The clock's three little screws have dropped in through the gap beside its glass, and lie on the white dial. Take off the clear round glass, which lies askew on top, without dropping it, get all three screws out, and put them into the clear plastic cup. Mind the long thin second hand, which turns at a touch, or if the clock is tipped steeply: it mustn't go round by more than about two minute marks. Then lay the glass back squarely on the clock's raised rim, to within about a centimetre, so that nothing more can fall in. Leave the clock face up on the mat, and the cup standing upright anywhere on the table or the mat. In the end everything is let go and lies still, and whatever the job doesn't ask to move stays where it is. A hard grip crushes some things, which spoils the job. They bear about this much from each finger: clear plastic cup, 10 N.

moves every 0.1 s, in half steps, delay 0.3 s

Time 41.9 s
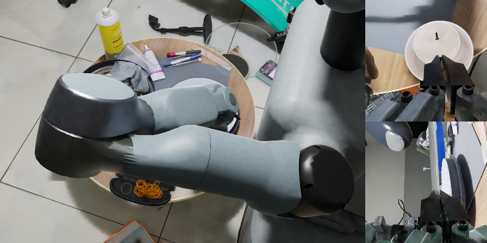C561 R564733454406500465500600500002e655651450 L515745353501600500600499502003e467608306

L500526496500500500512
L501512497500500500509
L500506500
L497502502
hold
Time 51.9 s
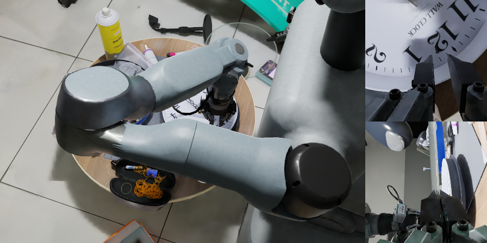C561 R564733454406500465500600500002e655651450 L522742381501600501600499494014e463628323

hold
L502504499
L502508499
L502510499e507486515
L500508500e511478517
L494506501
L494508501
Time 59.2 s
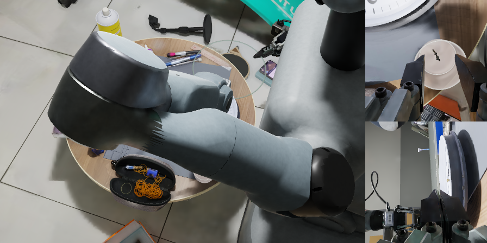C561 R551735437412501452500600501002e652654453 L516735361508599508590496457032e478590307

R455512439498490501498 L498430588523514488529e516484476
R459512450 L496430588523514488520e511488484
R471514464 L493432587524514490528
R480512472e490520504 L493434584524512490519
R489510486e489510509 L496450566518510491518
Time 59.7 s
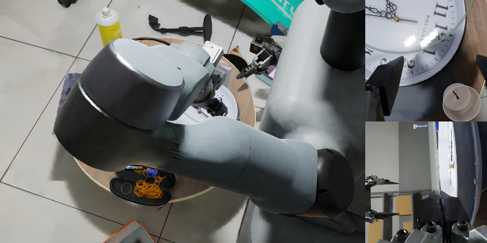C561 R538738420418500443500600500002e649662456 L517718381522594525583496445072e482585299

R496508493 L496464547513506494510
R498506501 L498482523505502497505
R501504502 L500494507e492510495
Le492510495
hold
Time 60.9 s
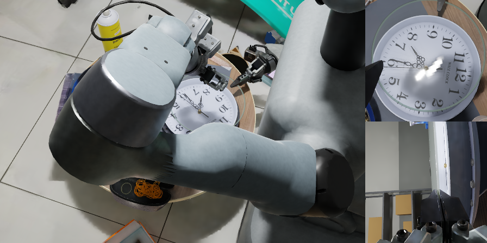C561 R534741415418499442499600500002e647667456 L516705397532588537578498437101e481587296

R500506500500500500514
R500502500500500500509
R500500500501500502512
R500500500501500502505
R510502508511500507500e499494506
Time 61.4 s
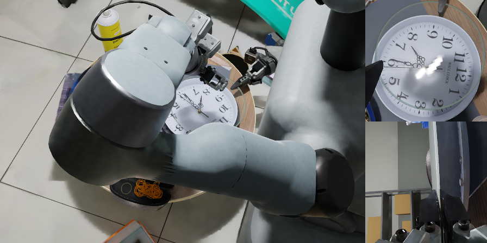C561 R535743415418500442499600500007e647668456 L516705397532588537578498437101e481587296

R518504514519500512500e501490502
R527504521527500516500
R529504524530500521500
R524504520534502524500
R515506517539502525500
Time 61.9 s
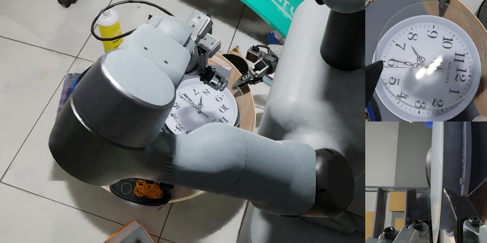C561 R537743417419499442492599510014e647668455 L516705397532588537578498437101e481587296

R507502507542500530492
R500500504546500533492
R498500504540502530488
R495500503534502524493
R493500500519502512500
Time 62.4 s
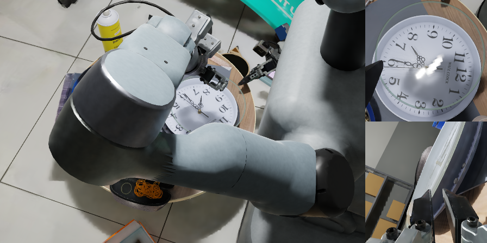C561 R542743419419499441469585542009e650668452 L516705397532588537578498437101e481587296

R488500500508502505500
R486498492
R482500490
R480498487
R481500484
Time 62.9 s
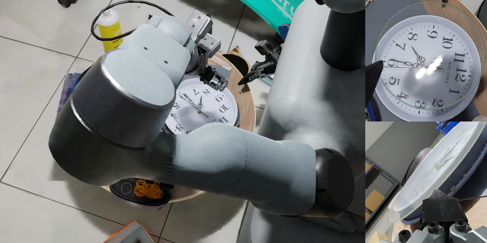C561 R540743419419500442458570558000e652670448 L516705397532588537578498437101e481587296

R481500484
R482500486
R484498489
R485498488
R488500491
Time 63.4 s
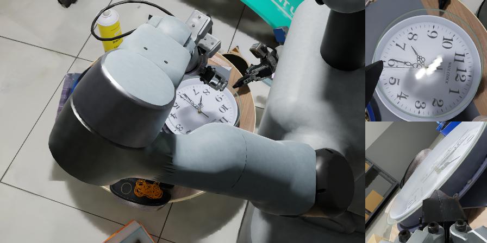C561 R536744416419500442458570558000e651672448 L516705397532588537578498437101e481587296

R491500494
R496500498
hold
hold
hold
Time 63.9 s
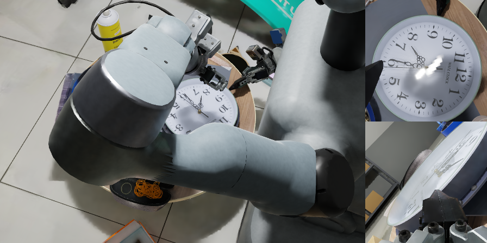C561 R534743414419500442458570558000e651673448 L516705397532588537578498437101e481587296

R507500503
R514500510
R530494521499500498514
R542490533500500500509
R550476539500500500527
R555464543502500499521
R544466534502500499526
R530474521502500499515
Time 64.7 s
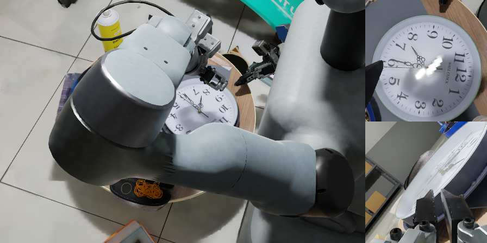C561 R540741418419498442458570557011e652669448 L516705397532588537578498437101e481587296

R515486509500500500508
R505494504
Re495494508
Re495494508
hold
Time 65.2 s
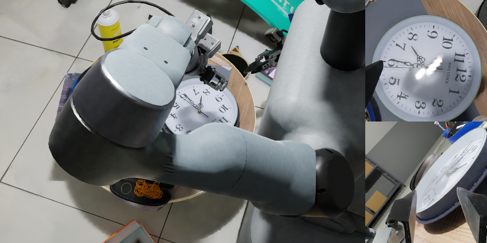C561 R547735424419499442458570557039e654660449 L516705397532588537578498437101e481587296

hold
hold
hold
hold
hold
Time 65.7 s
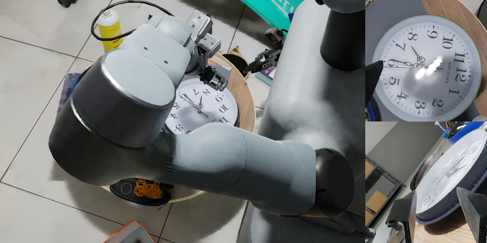C561 R547735424419499442458570557039e654660450 L516705397532588537578498437101e481587296

hold
hold
hold
hold
hold
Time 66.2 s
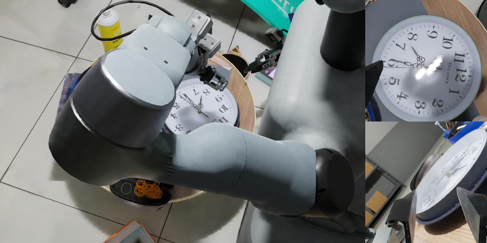C561 R547734424419499442458570557039e654660450 L516705397532588537578498437101e481587296

hold
hold
hold
hold
hold
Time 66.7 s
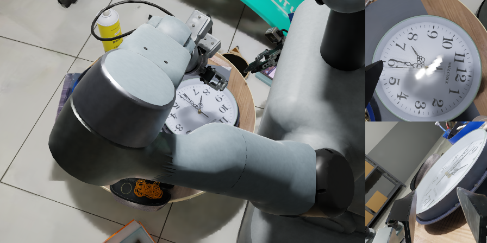C561 R547734424419499442458570557039e654659450 L516705397532588537578498437101e481587296

done
